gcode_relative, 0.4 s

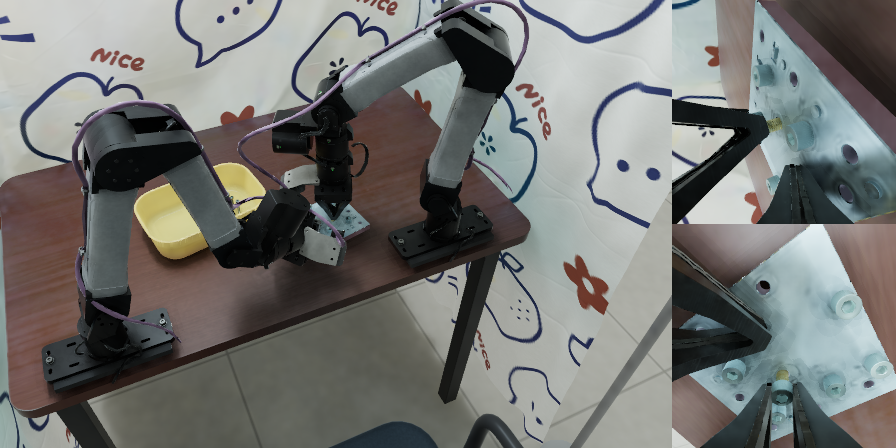R 105 -132 61, -1 -1 -100, 92 -40 0, 11. L 102 -92 44, 52 -71 -48, -29 38 -88, 0. Camera -623 190 828, 64 -29 -71, -41 -91 0

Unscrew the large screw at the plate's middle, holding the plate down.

T1 G91 G1 X21.5 Y15.3 Z50.1 A11.7 B-1.9 C-2.3 S0.4
T2 G91 G1 X-8.5 Y26.7 Z40.6 A-0.6 B1.3 C0.9 S0.0
